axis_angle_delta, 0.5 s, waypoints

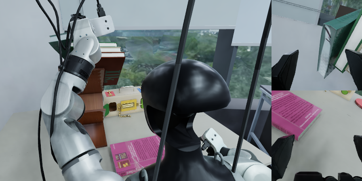R 242 -216 107, 88 36 -32, 45 -84 28, 81. L 430 147 524, 100 2 1, 2 -22 -98, 62. Camera -176 130 541, 89 -24 -38, -26 -97 0

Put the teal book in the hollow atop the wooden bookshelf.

right position: 0.0 0.0 0.0
left position: -3.0 -0.5 0.0; rotation: 0.18 0.98 -0.07 0.5; gripper: 6.3
